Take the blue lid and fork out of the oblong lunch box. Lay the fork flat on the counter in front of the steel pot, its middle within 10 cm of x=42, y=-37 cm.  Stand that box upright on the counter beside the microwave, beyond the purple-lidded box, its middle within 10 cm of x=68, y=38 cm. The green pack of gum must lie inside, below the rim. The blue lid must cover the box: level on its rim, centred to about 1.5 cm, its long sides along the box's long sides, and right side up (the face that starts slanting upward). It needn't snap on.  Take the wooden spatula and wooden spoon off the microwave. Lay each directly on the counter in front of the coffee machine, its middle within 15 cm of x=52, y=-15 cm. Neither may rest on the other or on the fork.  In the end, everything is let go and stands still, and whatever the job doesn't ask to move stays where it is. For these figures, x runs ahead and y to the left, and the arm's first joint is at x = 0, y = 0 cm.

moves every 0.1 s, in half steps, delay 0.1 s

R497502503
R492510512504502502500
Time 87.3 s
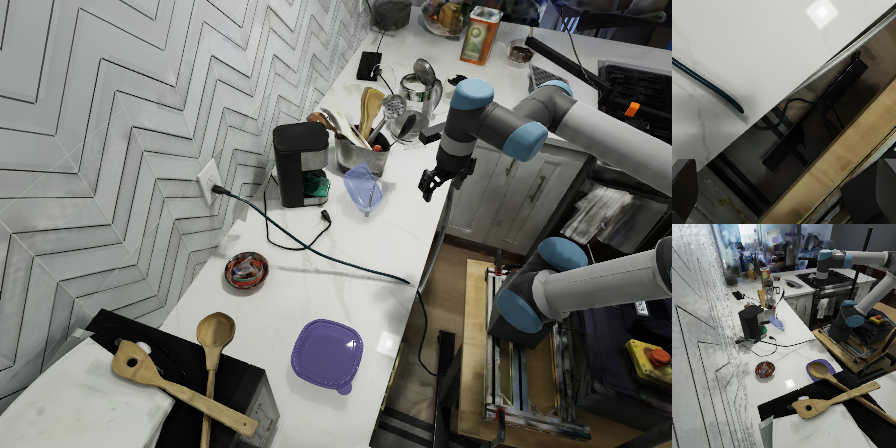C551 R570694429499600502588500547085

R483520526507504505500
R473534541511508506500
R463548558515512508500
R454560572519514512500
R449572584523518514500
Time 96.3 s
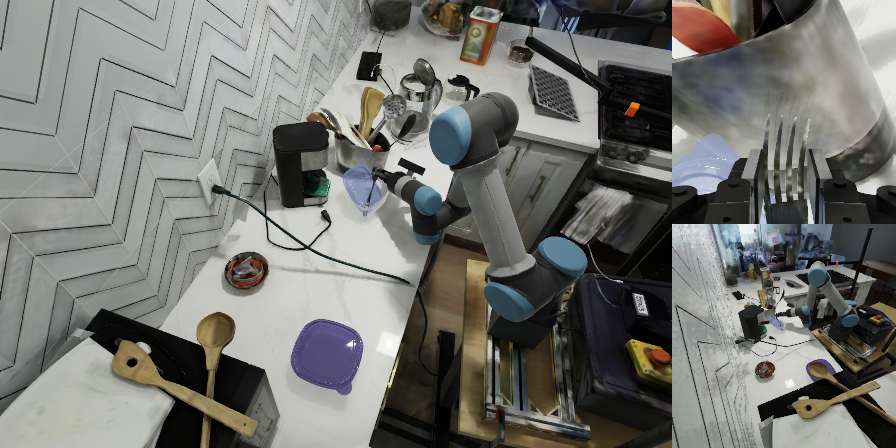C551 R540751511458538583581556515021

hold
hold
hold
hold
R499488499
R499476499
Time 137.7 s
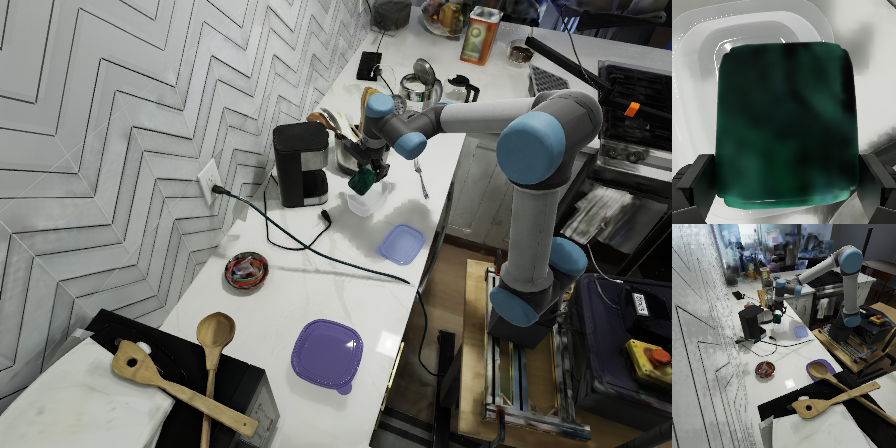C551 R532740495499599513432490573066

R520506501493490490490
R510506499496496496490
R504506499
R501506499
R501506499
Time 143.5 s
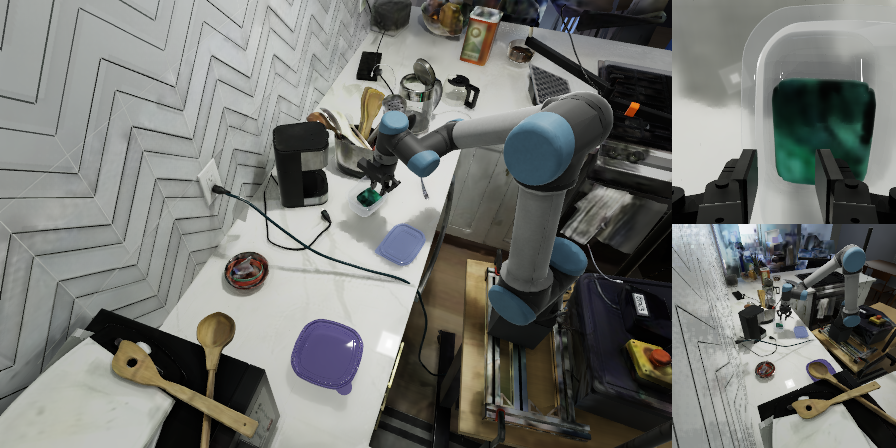C551 R539750486494599511426488567029

R506490486502498509500
R505490487501498507500
R505492490503498506500
R505492490
R503492492
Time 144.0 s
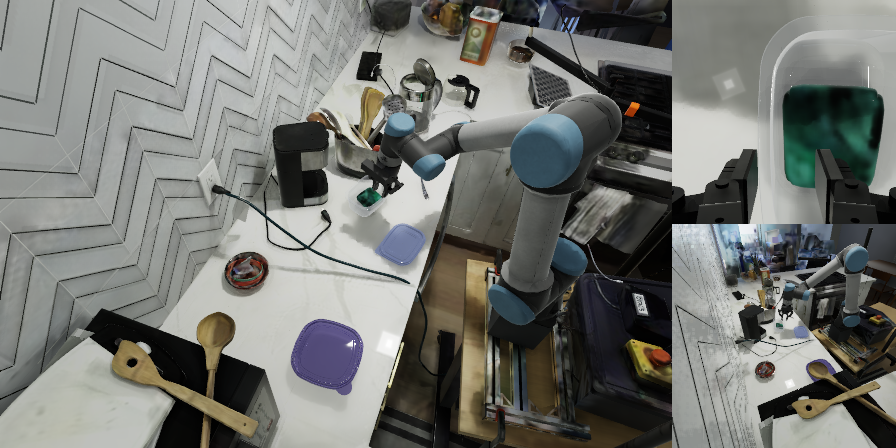C551 R540749484491599511426486566029

R502492493501498504500
R502492493
R502492493501498504500
R502492493
R503492494503500506500
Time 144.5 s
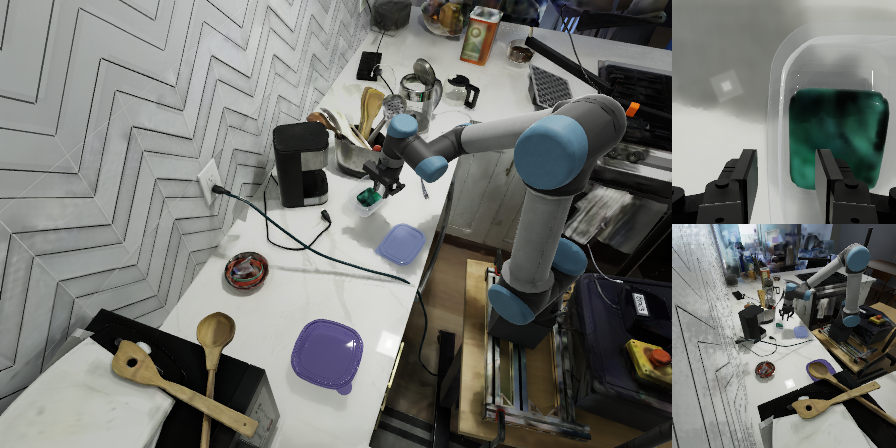C551 R541749482489599512426484566029

R502492496
R502494496
R502494496501498504500
R502494496
R502492496
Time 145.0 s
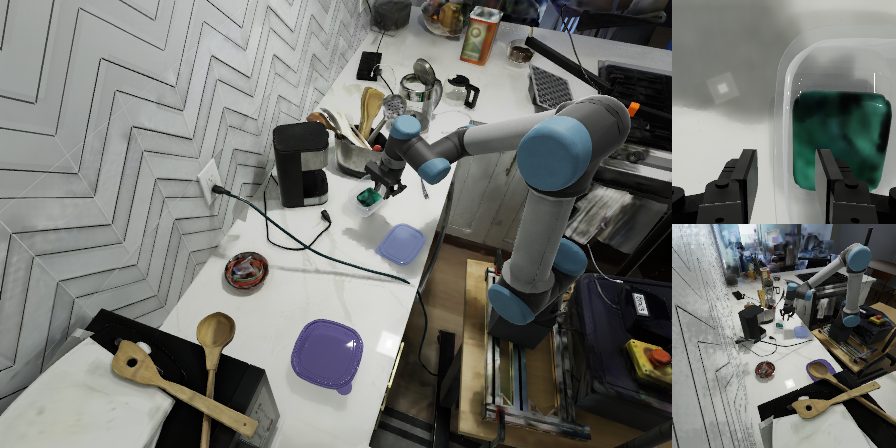C551 R541748481488599512426483565029

R502492496501498504500
R500494497
R499494499
R499494499
R499494501
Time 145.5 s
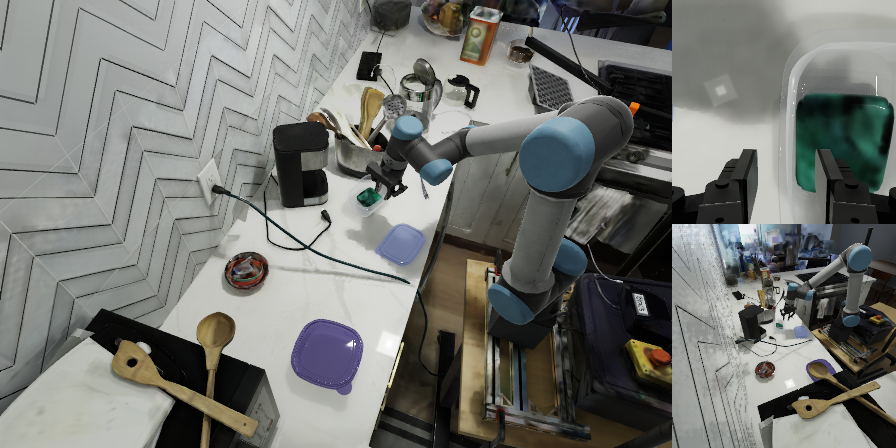C551 R542748480487598512426482565029

R499494501
R499496501
hold
hold
hold
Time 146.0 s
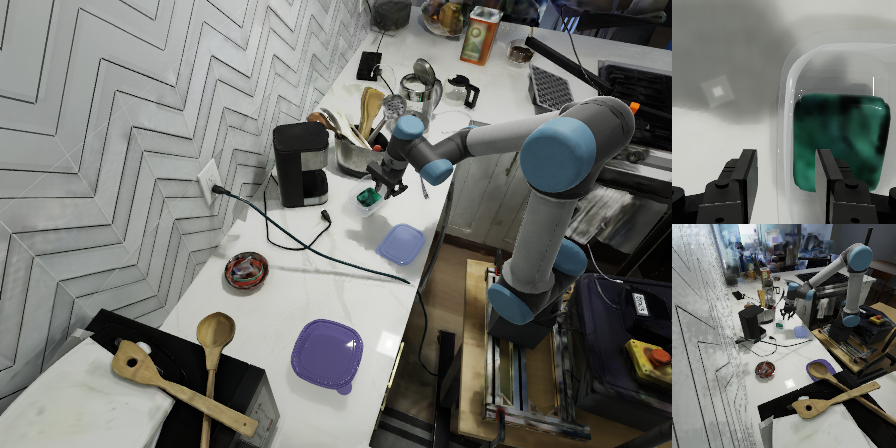C551 R542747480486598513426481564029

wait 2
R503512503
R504524507500502500500
R507534510
R506542513500504500500
R507538510
R502540509
R501540507
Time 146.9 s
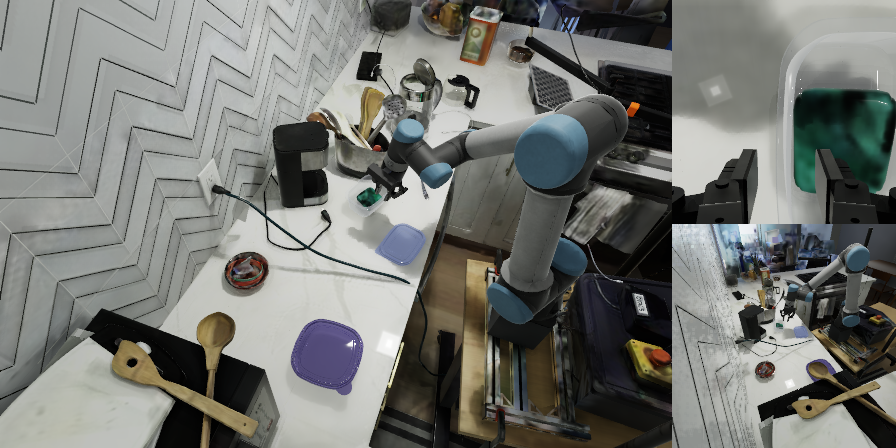C551 R542751482485598513427480565029

R498540507
R497540506
R497536503
R497532503
R497530503
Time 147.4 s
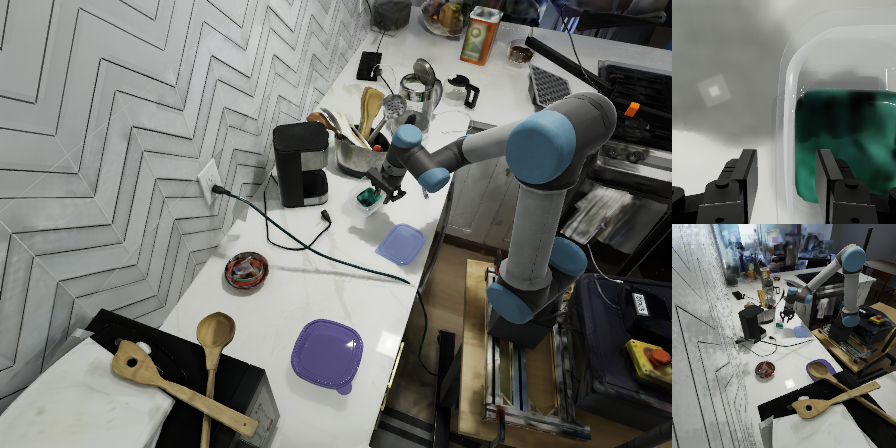C551 R542756483485598513427480565029

R499524501
R499518501499502499471
R500512500499502499471
R499508499499502499471
R500506500
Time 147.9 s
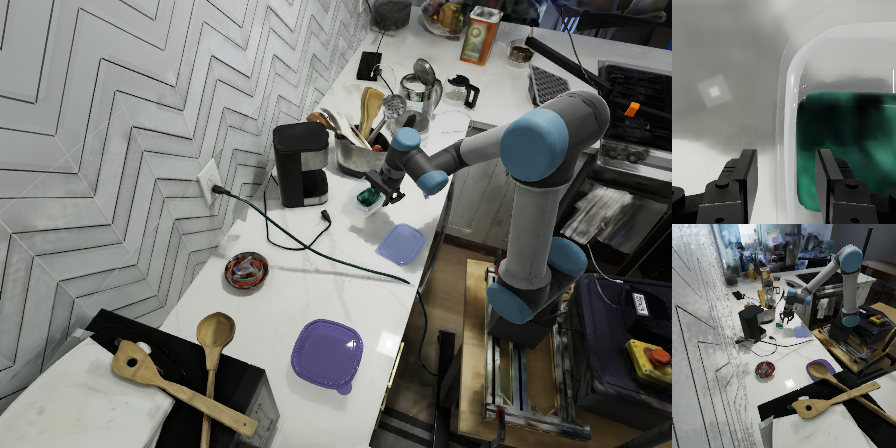C551 R542759483486598513427480566025

R500504500499500499478
R499504499500500500492
R499502499500500500494
R499502499500500500494
R500502497500500500494
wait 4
R500490497
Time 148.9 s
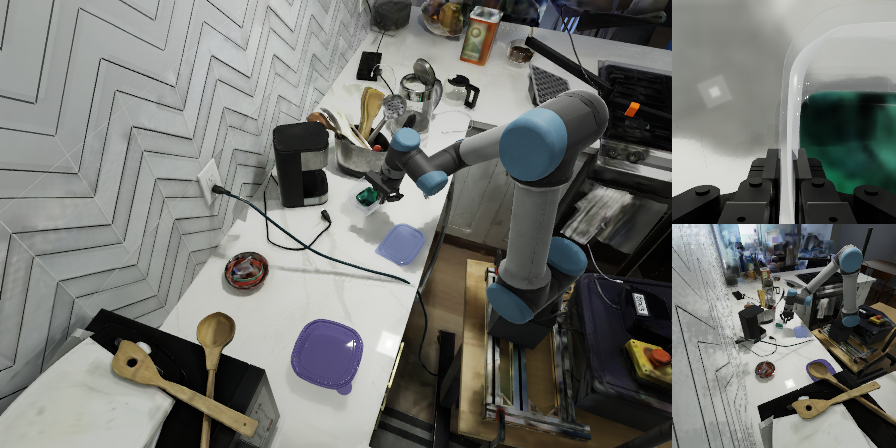C551 R541759483486598513428480566006

R501478499
R501466499
R500456500
R499458501
R498466504
R497474506
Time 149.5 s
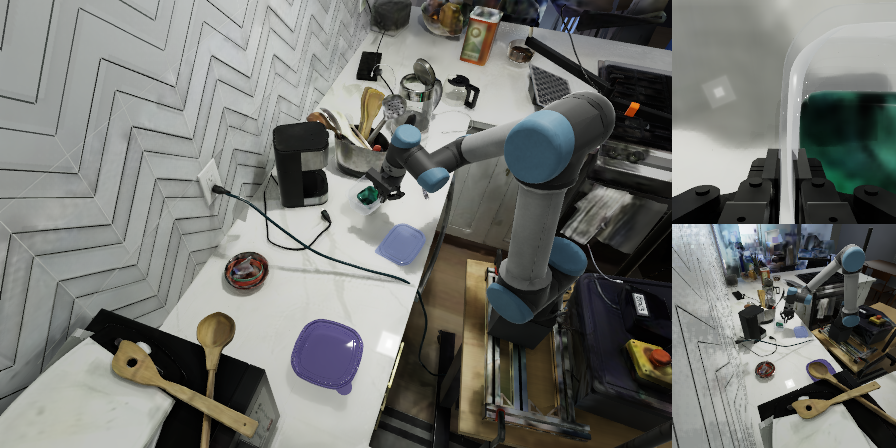C551 R542756483486598512428482566006

R497482506
R497486506
R497488506
R497488506
R497490506
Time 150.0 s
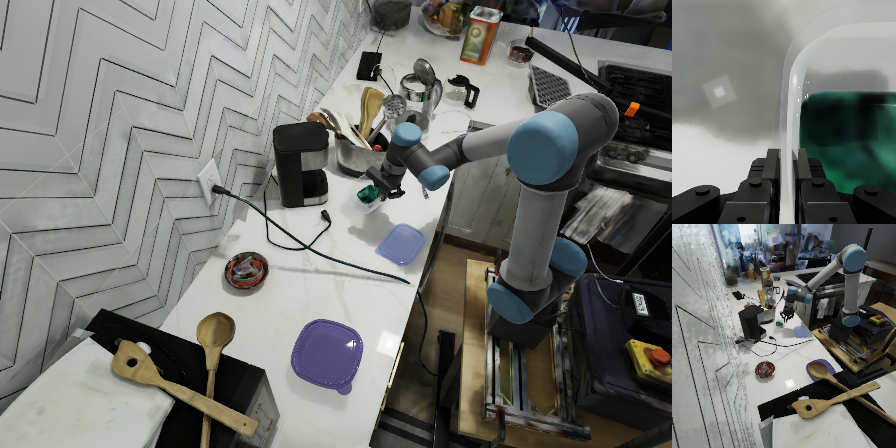C551 R542755483486598512428482566006

R497492506
R498496504
hold
hold
hold
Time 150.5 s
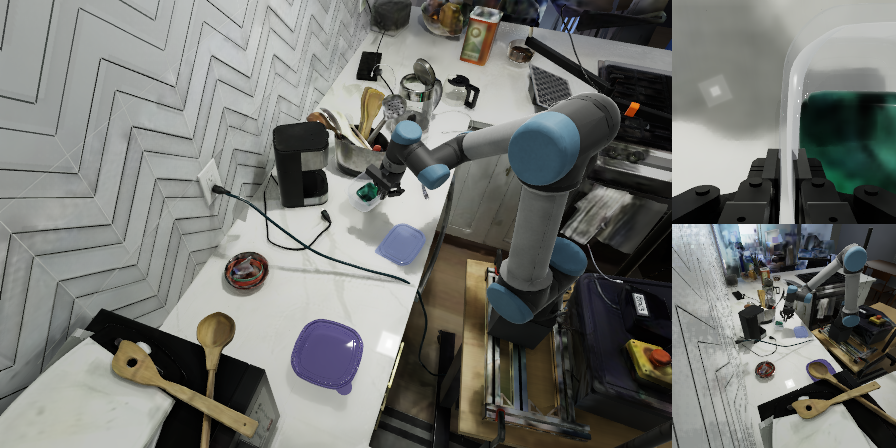C551 R541753483486598513428481566006

hold
R477488481500488500494
R417452430501456501494
R341400350503416503494
R354406357503420503494
R313364280503392506494
R361392324503416506494
R347362261504396507494
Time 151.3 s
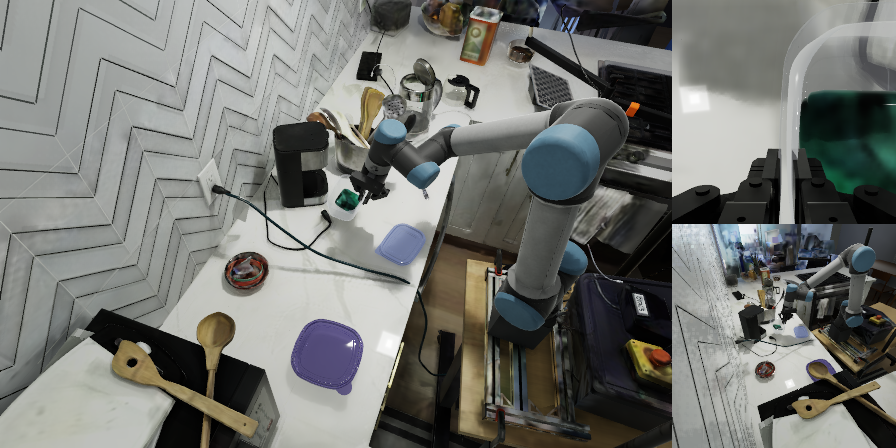C551 R523742466481598508409479537006

R390394311503420506494
R394378277504410507494
R427410331503434506494
R442418344503440503494
R462444394503460503494
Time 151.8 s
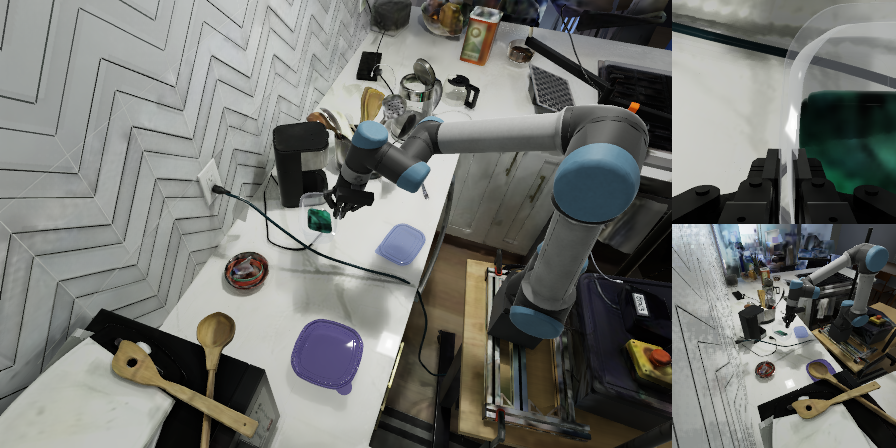C551 R505724436476597500403476494006

R478464431501474501494
R488480460501486501494
R494490478500492500494
R496494487
R498498491
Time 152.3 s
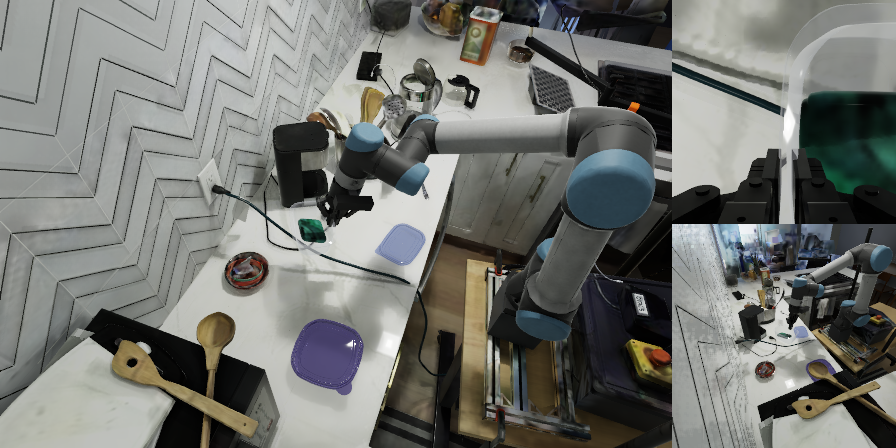C551 R502719426475597498405475480006

R500498494
hold
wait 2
R486506494500496500494
R452524474500480497494
R402552440502456496494
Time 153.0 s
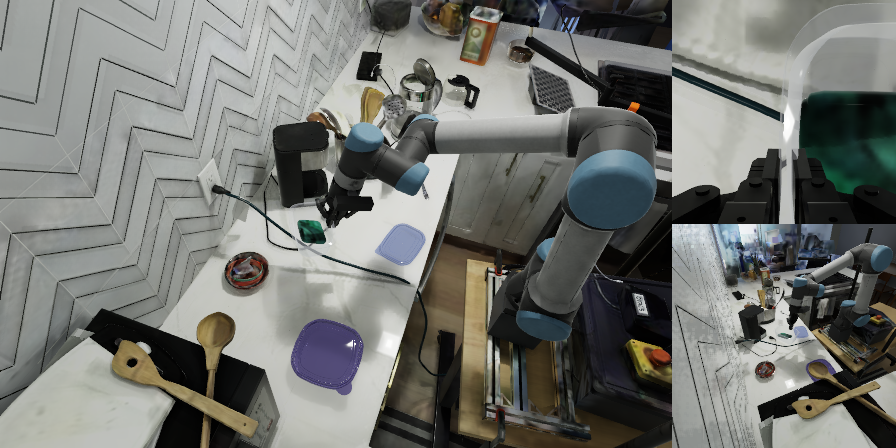C551 R501719425475597497405475479006

R353588398502432493494
R318626354502410490494
R351610376502426493494
R347634350500418492494
R358648335500418492494
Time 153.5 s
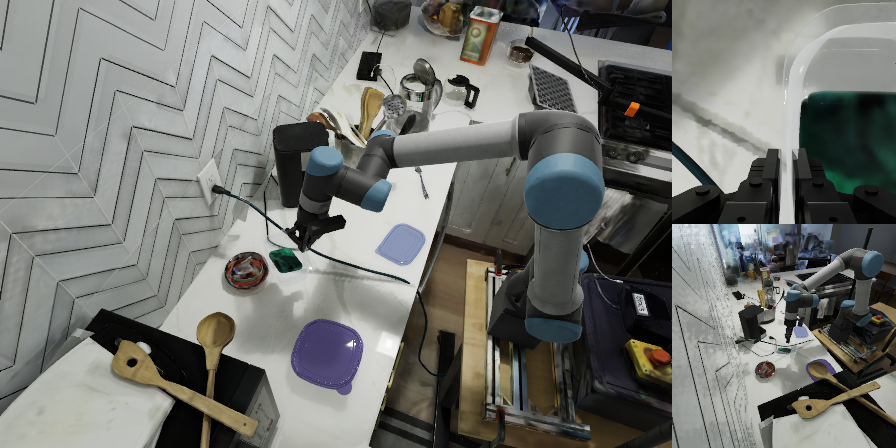C551 R481730410480598491417478449006

R391622366500436494494
R404624365500438494494
R430602391502452496494
R454576423500466497494
R471552451500478497494
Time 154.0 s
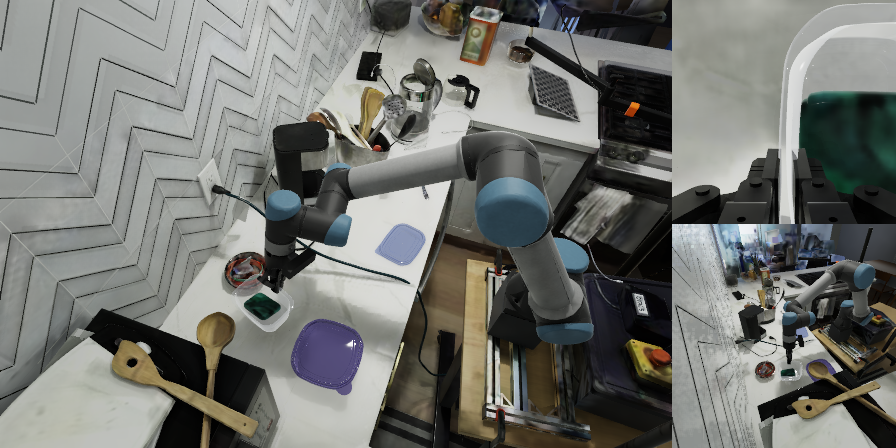C551 R464748390487598485438480424006

R486532472500488497494
R494520487
R497512494
R499510499
R500508500
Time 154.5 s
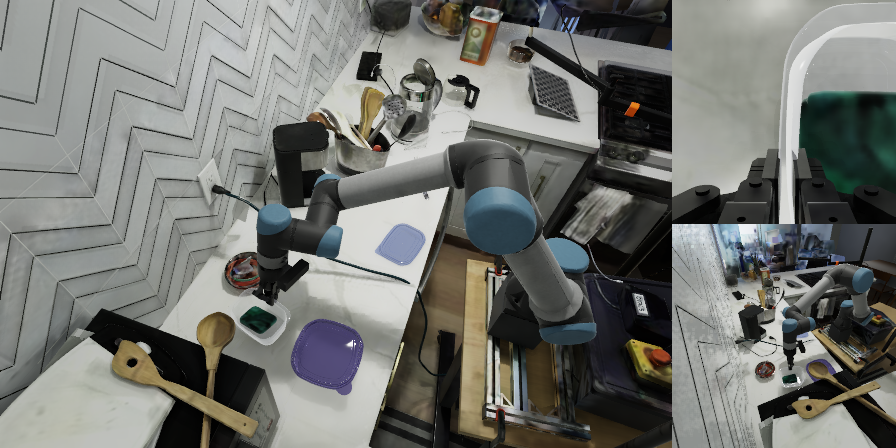C551 R461752385489598484444481419006

R500506503
R500504503
R500500503
hold
hold
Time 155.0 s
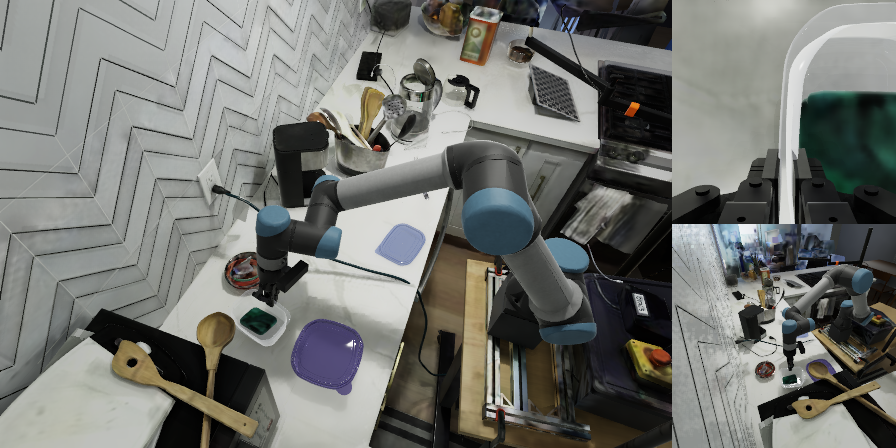C551 R461753385490598484444481419006

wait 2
R501510501
R501522501
R501534501
R501534501
R501534501
R501532501
R503526500500500500518
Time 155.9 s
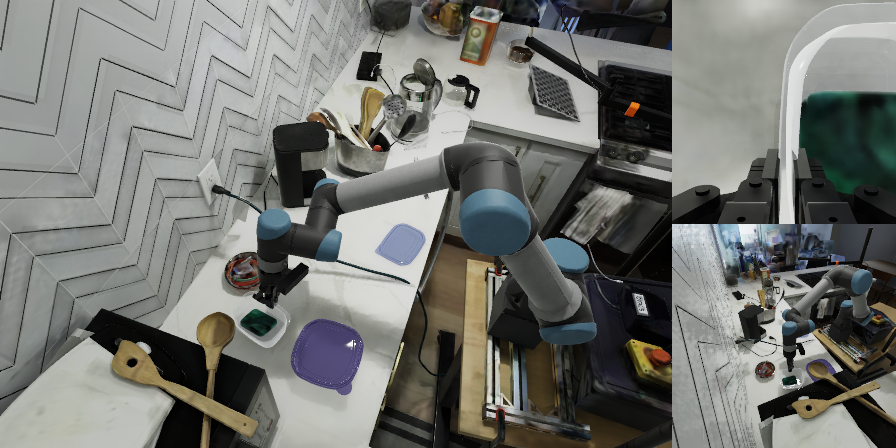C551 R461756385489598485444481419006

R503520500500500500518
R504514502500500500518
R504510502500500500518
R504508502499500499513
R503506500
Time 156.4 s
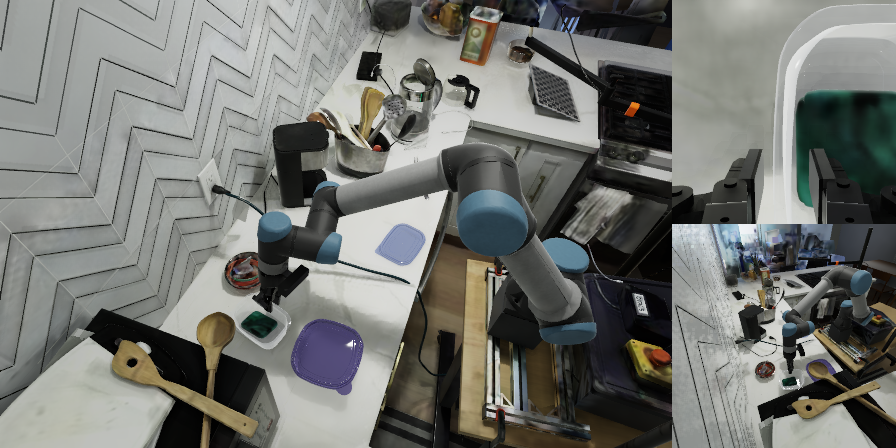C551 R461758385489598485444481419024

R503504500
hold
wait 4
R500488503
R501476504
R503464506
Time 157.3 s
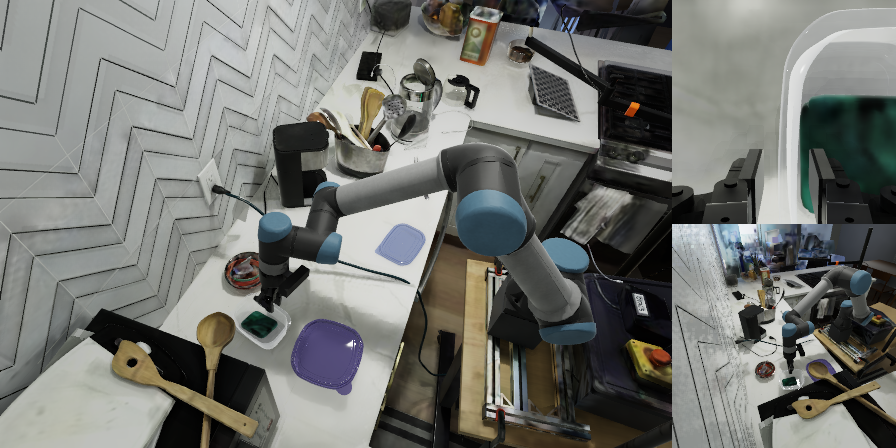C551 R462759385490598484444481419023

R501456507
R500448506500500503522
R498444504500500503522
R497442503501502504522
R496440501501502504522
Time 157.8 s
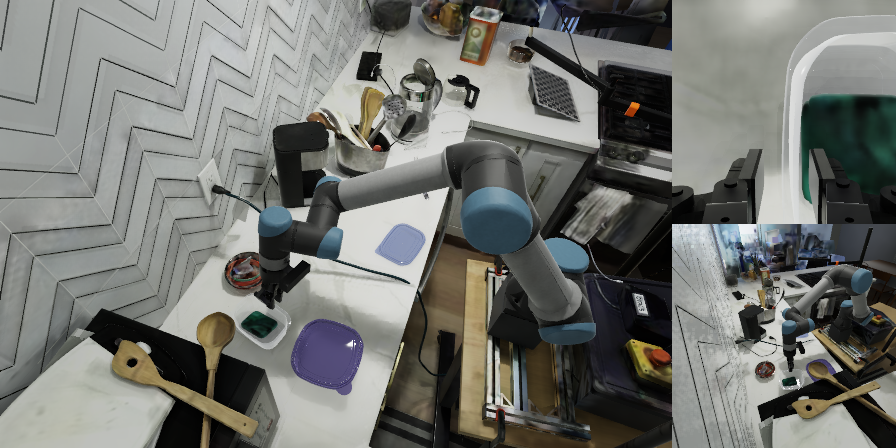C551 R463755386491598484444481419027

R494442503503500503515
R493452501
R493464501
R494474500
R494480500
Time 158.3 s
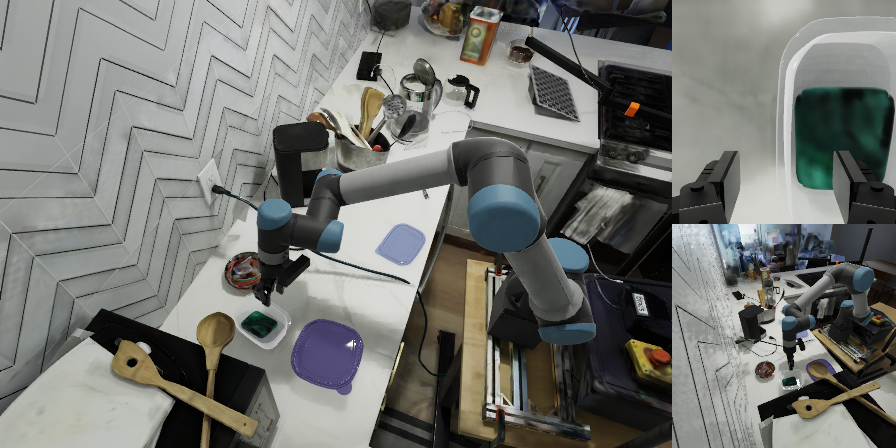C551 R463749386490598484444481419046

R496484498
R496486498
R497490497
R499496499
hold
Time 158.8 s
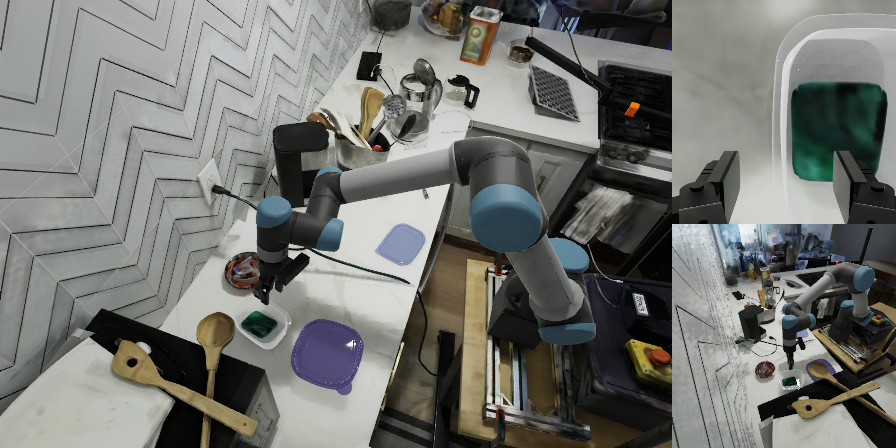C551 R462747386489598485444481419046

hold
hold
hold
hold
hold
hold
R503504500
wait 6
R489422440498494507500
R492246307497480524500
R492250310497480524500
R496282336498484521500
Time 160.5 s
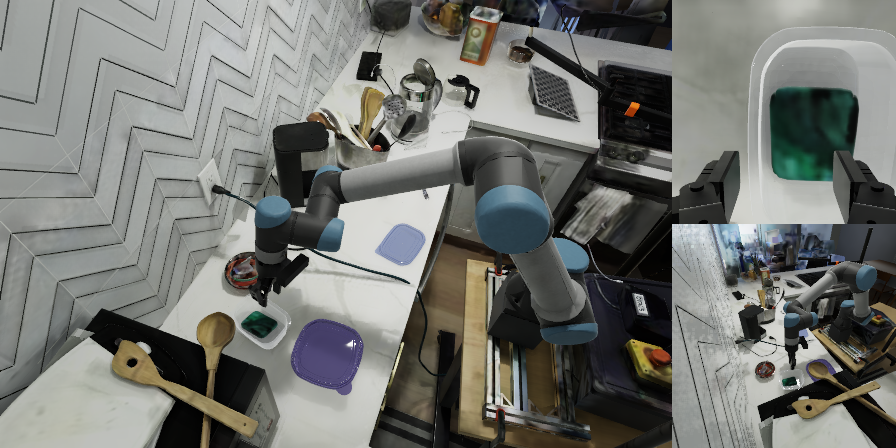C551 R461738379487598484447480418046

R541178260496476531500
R541242308496480525500
R538290346496484520500
R560284343495482521500
R548344389495488515500
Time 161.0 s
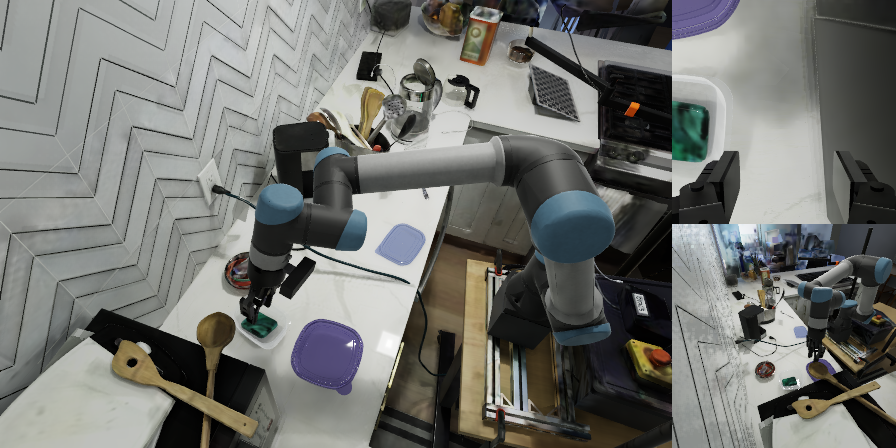C551 R464700349477595481459472413046

R538384420497492511500
R525426450498496507500
R514456474
R506474486
R505482493
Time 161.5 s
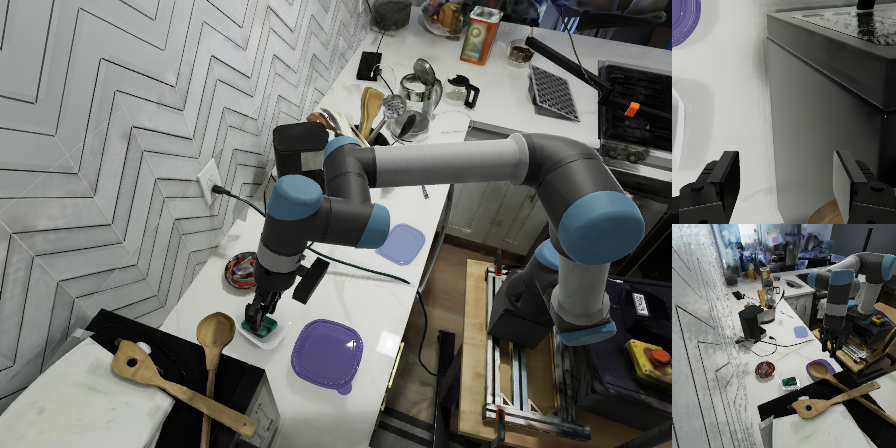C551 R469685338473594478464469412046

R502488496
R500492500
hold
hold
hold
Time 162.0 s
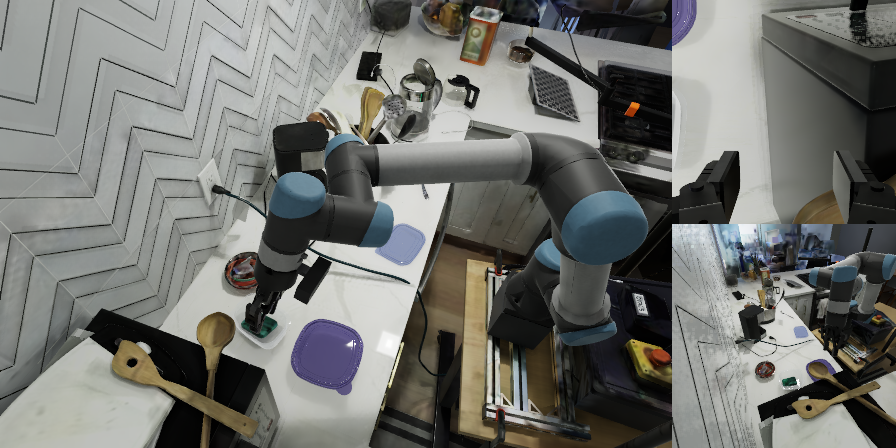C551 R470682337472594478464469412046

R500504503
R499504501
R499504501
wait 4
R496500493
R487494468499498496500
R475482431499498493500
R468472388498498489500
R467466348496498484500
R474464320497498481500
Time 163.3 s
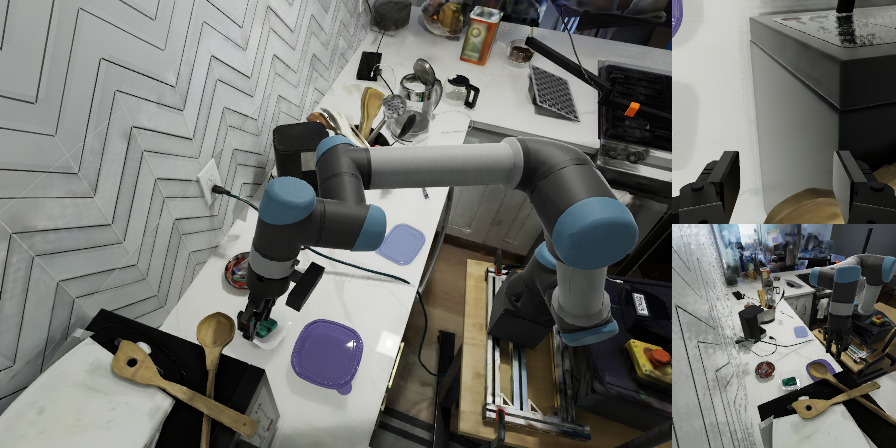C551 R467681331475594478464469412046

R488470305498498480500
R505476309499498482500
R515484329501498483500
R520492368501498489500
R518496410500498492500
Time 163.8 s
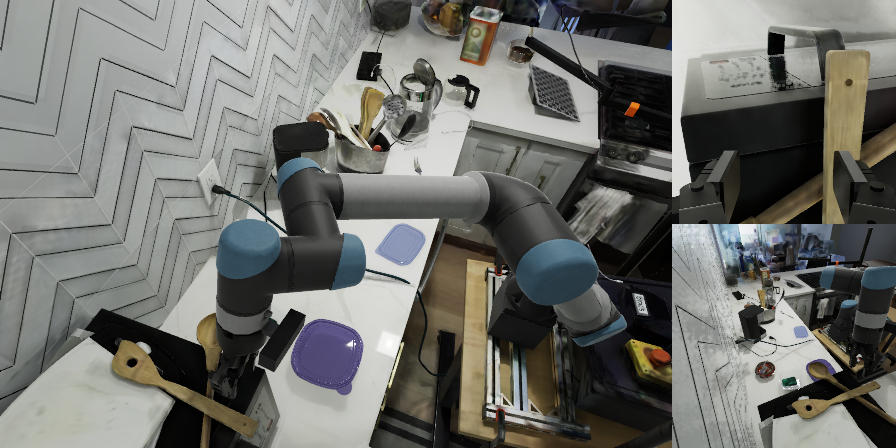C551 R465676305484596476462472412046

R512498445
R508500471
R506500483
R505500490
R503500492
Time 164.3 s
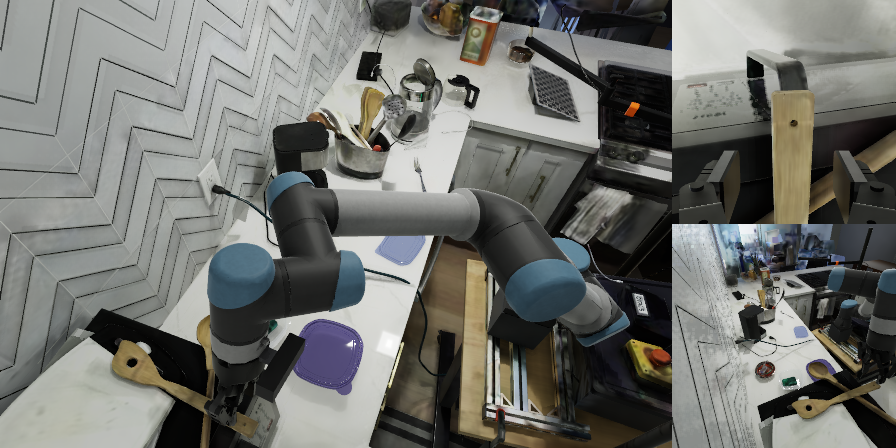C551 R466676296486596477462473412046

R503500494
R502500496
hold
hold
hold
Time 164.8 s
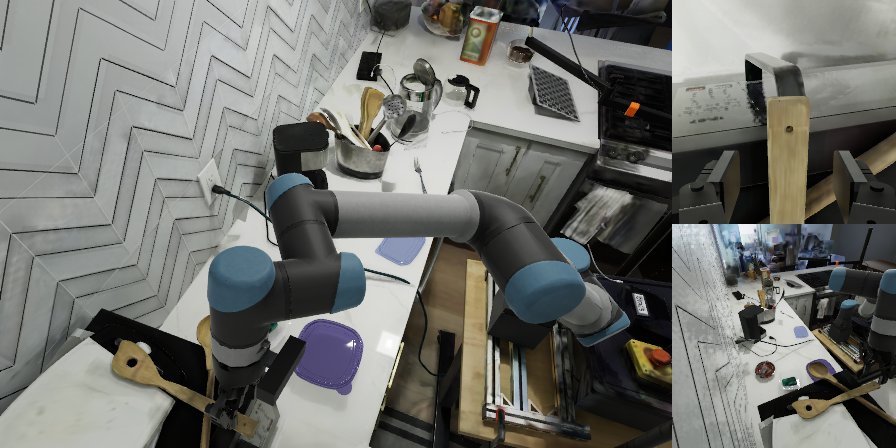C551 R466676296487596477462473411046

hold
R492510500501500499500
R483518499503500494500
R477526499505500493500
R475530499505500490500
R479534498505500493500
R483536496503500494500
R489538497
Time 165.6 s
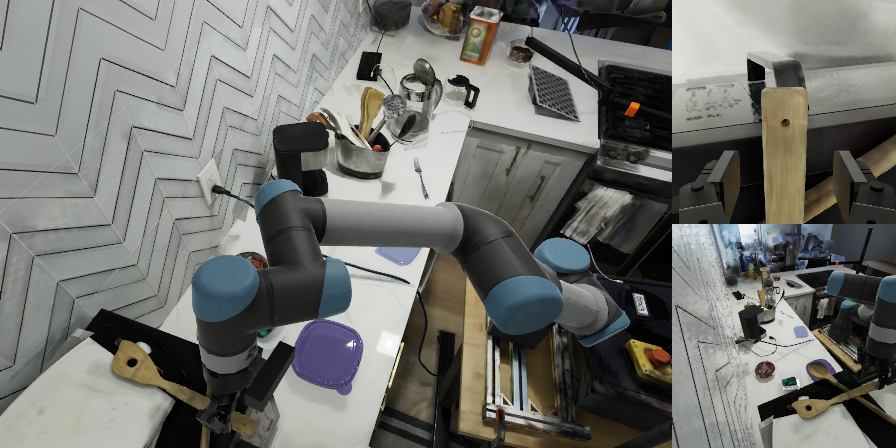C551 R464679295490597478461476411046

R493536495
R496530496
R496528496
R497522497
R499514499
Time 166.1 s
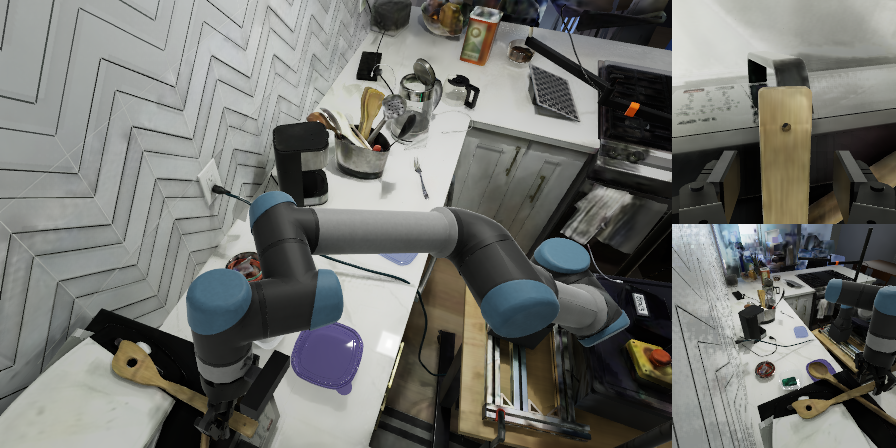C551 R462685294491597479461477411046

R500508500501500501460
R501500501501500501460
R501496501501500501460
R501494501
R501494501500500500462
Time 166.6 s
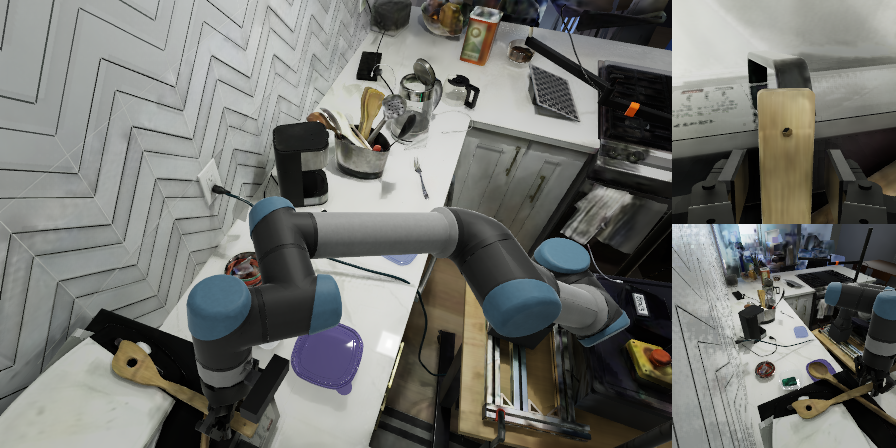C551 R462687294491597479461477411031

R501494501500500500476
R501494501499500501476
R501494501499500501476
hold
hold
